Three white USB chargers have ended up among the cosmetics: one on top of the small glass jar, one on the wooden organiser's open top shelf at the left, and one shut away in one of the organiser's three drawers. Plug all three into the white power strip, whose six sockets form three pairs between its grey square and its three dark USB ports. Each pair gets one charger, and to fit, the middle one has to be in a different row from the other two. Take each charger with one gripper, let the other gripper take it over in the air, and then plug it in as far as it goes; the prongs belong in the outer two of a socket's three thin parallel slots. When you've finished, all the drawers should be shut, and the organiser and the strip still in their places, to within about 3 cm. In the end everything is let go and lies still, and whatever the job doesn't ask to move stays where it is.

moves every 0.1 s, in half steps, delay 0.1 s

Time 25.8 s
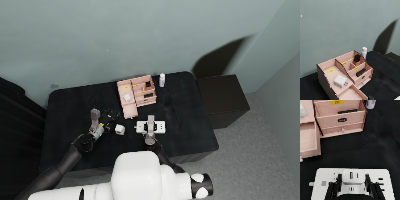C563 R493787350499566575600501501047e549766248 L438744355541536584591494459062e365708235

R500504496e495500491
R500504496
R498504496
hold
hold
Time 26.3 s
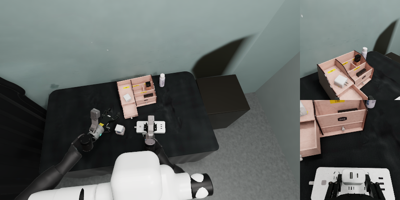C563 R493787350499566575600501501047e548766247 L438744356540536584591494459062e365708235

hold
R500502504
R497506506
R499506508
R497504512
R499502508
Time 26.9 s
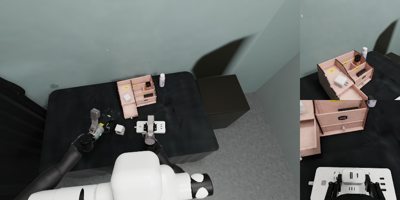C563 R492789350499566575600500501047e548766247 L438744356540536584591494459062e365708235

R500500504
R500500504
R500502504
hold
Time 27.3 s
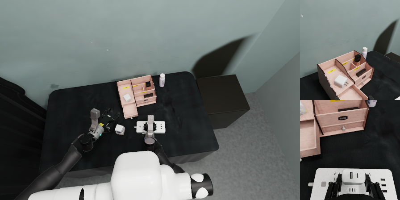C563 R492789351499566575600501501047e548766248 L438744356540536584591494459062e365708235

R502502502
hold
R502502500e495500493
R500504500e493500493
R500506498
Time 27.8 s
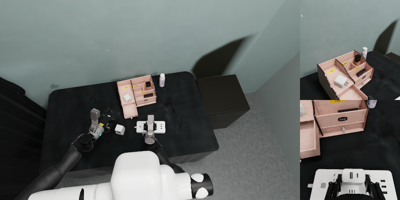C563 R492789351499566575600500501047e548766248 L438744356540536584591494459062e365708235

R500504498
R500504500
R500508500
R500508500
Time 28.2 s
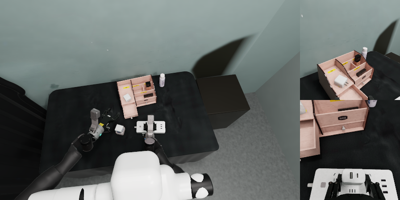C563 R492790351499566575600501501047e547766247 L438744356540536584591494459062e365708235

R502510498
R502510498
R500512498
R500510498
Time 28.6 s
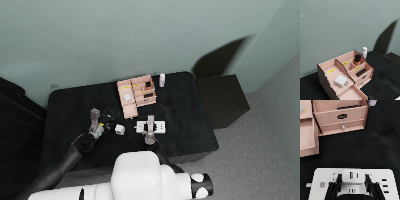C563 R492791351499566575600501501047e548766247 L438744356540536584591494459062e365708235

R500508498
R500506498
R500504498
R500504498
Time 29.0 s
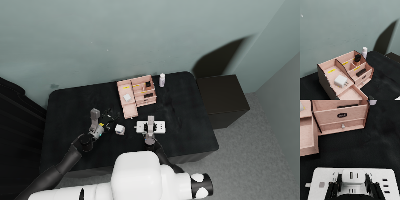C563 R492793351499566575600501501047e548766247 L438744356540536584591494459062e365708235

R500506498
R500506498
R500504500
R500500500
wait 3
R500500500500500500514 L496496496489502489500
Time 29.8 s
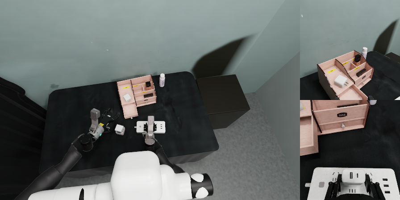C563 R492793351499566575600501501047e548766247 L438744356540536584591494459062e365707235

R500500500500500500511 L493492493476504480500
R500470502500500500510 L486488497476502482500
R500440502 L488486499481500486500
R497426508 L490490497483500488500
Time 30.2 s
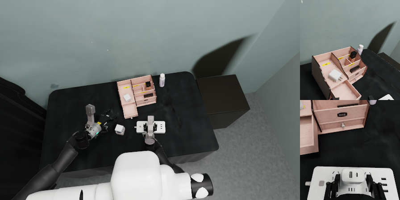C563 R493790351499567575600500501057e548766248 L437743354547543577588476459062e364704235

R482440526508492501495 L490490497481502486500
R468448545512484497495 L490490497480502482500
R472462542510486497500 L490490501485500487500
R456486524504488498493 L490490499485502489500
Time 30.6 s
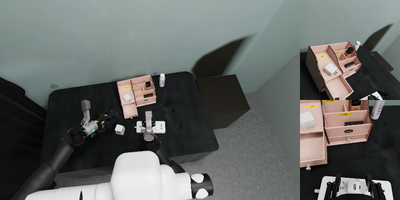C563 R489779356495563577600499508054e544766253 L436742353553548569584460463062e364703236

R437506510500488500493 L494490497481502486500
R429510506500488502495 L492490501483500486500
R431512504500488502491e485496535 L492490499483500486500
R430516502498488502492e483494537 L492490497481502484500
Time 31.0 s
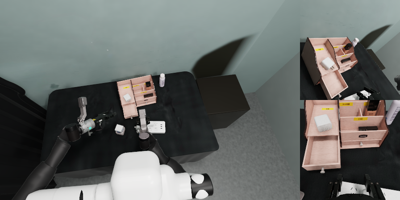C563 R477780358489563577599499516046e541765259 L435741352559552562579448468062e364704237

R434514502498490500494 L492490499483502484500
R434522502498492502493 L492490499481502484500
R434532502498492502494 L492490497478502482500
R452528502498492500500e493492532 L492492501483500486500
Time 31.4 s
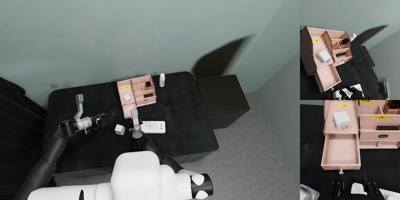C563 R464785359483564575598500522037e537764264 L434739350567552553571434475062e365707239

R474536504e511494531 L494496503492498495500
R493550511
R491538535
R484512561
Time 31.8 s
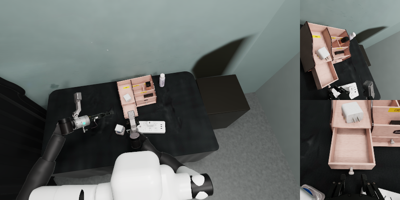C563 R459793360481565573597500525035e537763269 L433738351569552550568430479062e365709241

R487492553e493482556
R487492553e497478558
R486494567 Le498486498
R489494555 Le498486498
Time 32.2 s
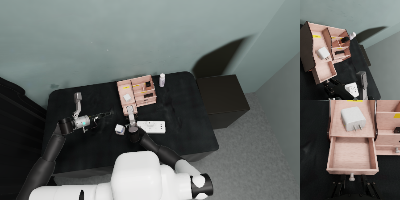C563 R456794370481565573597500525034e536760279 L433738351569553550568430479062e365708241

R490494547
R488496545e494474548
R490492547e497470552
R494490540
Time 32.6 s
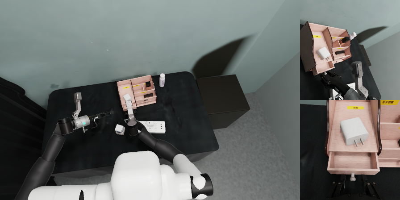C563 R454794379481566573597501525034e533756286 L433738351569553550569430479062e365707241

R495494532
R492496525
R494496522
R494496518e505480529
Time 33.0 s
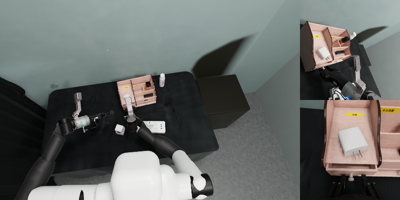C563 R453794385481565574597499525034e531752292 L433738351569553550569430479062e365707241

R495496516e507480529
R500492520
R498494518
R497496516 Le498488500
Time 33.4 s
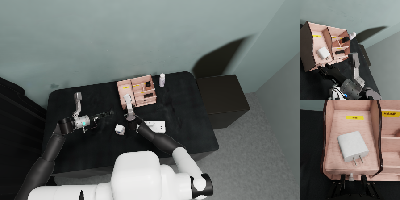C563 R452794388481565573597500525034e532749296 L433738351569553550569430479062e365707241

R495496510 Le498488500
R498496504e505492512
R498496502e505492510
R501496506
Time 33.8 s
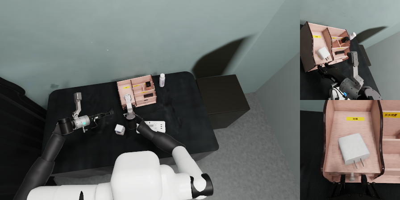C563 R452794389481565573597500525034e531748297 L433738351569553550569430479062e365706241

R500496504
R500496502
hold
hold
